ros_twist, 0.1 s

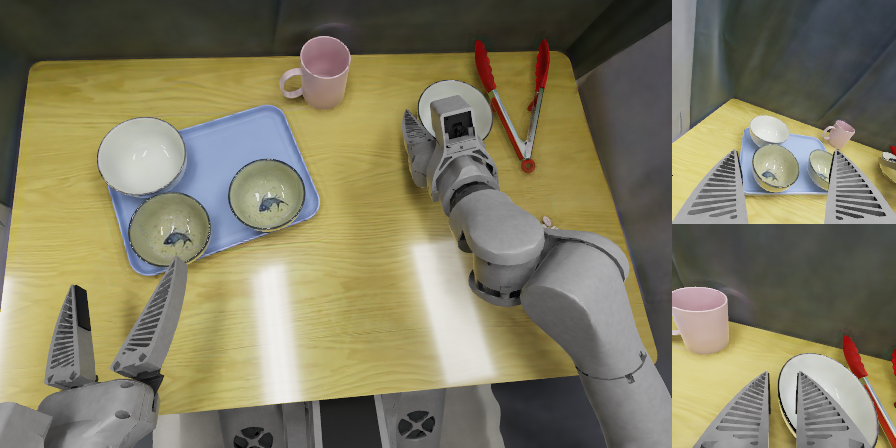R 621 -147 64, 82 -2 -57, 12 -97 21, 35. L 355 255 179, 93 -1 -37, 12 -94 32, 119. Camera 273 63 640, 28 -9 -96, -8 -99 7

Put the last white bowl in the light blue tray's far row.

right_twist: {linear: {x: 0.014, y: -0.001, z: -0.039}, angular: {x: 0.00, y: 0.00, z: 0.00}}
right_gripper: {position: 0.033}
left_twist: {linear: {x: 0.000, y: 0.000, z: 0.000}, angular: {x: 0.00, y: 0.00, z: 0.00}}
left_gripper: {position: 0.119}
